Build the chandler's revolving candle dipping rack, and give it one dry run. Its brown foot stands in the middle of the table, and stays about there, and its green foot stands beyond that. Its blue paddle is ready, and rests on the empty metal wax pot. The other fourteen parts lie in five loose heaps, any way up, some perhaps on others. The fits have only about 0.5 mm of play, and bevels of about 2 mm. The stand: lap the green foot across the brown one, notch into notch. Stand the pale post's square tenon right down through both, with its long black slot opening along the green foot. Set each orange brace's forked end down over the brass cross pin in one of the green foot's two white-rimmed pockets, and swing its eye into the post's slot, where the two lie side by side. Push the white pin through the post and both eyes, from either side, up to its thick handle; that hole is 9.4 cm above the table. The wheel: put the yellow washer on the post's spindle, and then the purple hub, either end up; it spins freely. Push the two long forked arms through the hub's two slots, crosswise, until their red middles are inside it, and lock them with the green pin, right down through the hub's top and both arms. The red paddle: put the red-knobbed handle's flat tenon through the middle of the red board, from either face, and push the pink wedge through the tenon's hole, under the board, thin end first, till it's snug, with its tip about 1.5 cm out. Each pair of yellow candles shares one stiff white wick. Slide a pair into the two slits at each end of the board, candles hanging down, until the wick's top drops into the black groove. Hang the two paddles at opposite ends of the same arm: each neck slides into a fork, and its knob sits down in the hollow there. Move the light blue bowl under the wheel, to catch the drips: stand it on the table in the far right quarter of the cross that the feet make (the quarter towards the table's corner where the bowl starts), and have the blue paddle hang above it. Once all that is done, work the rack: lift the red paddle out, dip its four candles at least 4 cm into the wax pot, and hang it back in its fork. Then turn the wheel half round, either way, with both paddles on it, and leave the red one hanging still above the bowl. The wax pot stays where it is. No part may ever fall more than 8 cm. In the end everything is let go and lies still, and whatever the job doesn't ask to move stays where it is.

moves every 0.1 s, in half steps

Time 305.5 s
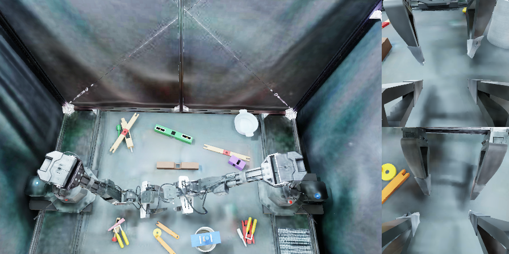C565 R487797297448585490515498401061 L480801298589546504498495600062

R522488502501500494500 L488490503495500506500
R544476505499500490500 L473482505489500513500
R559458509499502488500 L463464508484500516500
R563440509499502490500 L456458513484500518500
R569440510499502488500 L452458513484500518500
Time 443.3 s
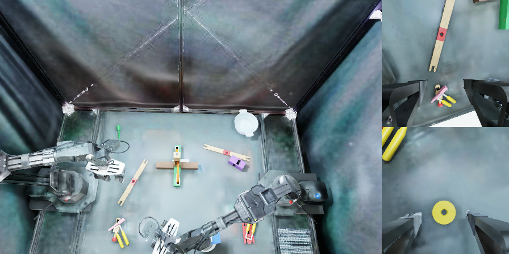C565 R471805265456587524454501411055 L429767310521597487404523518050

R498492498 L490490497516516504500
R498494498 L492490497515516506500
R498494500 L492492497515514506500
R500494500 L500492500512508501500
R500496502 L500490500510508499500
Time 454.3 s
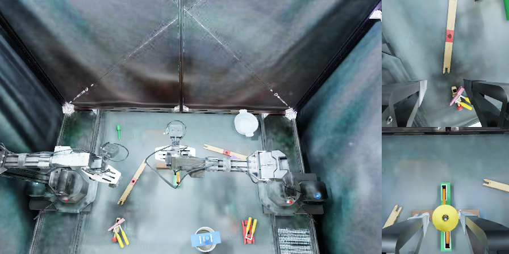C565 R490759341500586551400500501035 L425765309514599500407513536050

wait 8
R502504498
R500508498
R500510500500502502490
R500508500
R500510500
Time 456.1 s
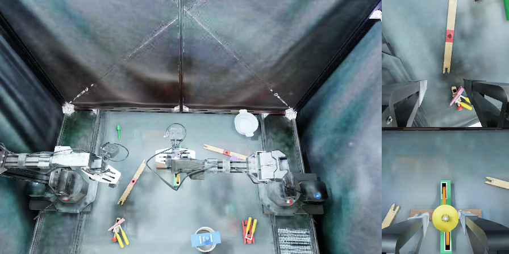C565 R490764341500586551400499500035 L425765309514599500407513536050

R502516502
R500516502
R500514502
R500512500
R500512502
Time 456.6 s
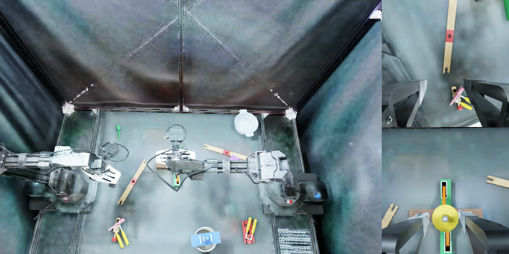C565 R490766341499586551400499500035 L425765309514599500407513536050

R500504502
R500500500
hold
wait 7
R498500500500500500514
R498500502502500500513
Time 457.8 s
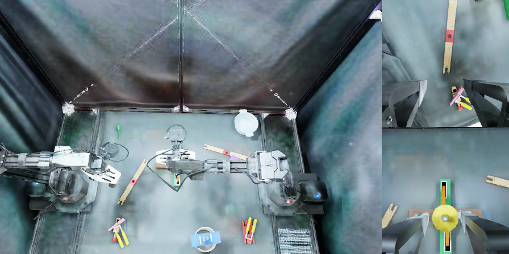C565 R490766341500586551400499501041 L425765309514599500407513536050

R498500502502500500510
R500502500
hold
hold
R499492492
R500480486
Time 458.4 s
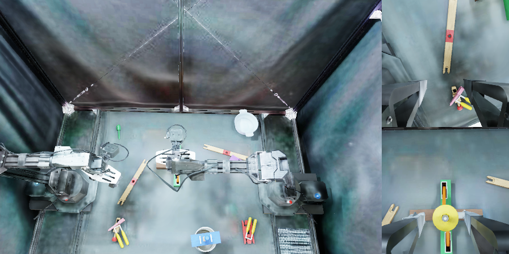C565 R490766340500586551400499501046 L425765309514599500407513536050

R500458480498498500500
R503448472496496498500
R516440480491486495500
R529438489485478492500
R550446504479472492506
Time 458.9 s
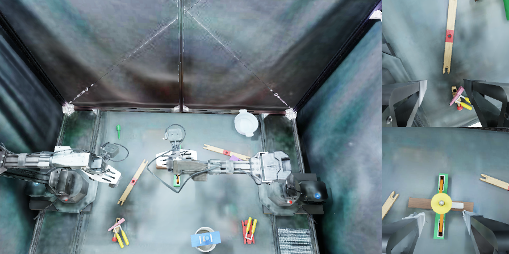C565 R492758336500588547400504492046 L425765309514599500407513536050

R563456515475472491506
R578480523473472489506
R584502523475472487500
R567508516481480492500
R565518513483482492500
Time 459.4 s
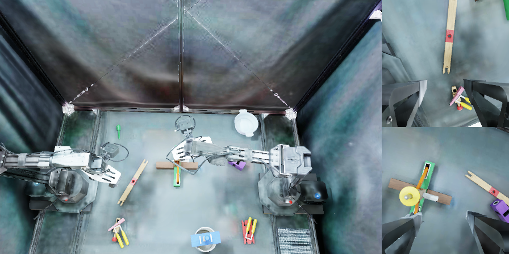C565 R506754339499595531405509470054 L425765309514599500407513536050

R571526514483480492500
R575528516483480492500
R574532518481482490500
R577538515481480490500
R579542515481480490500
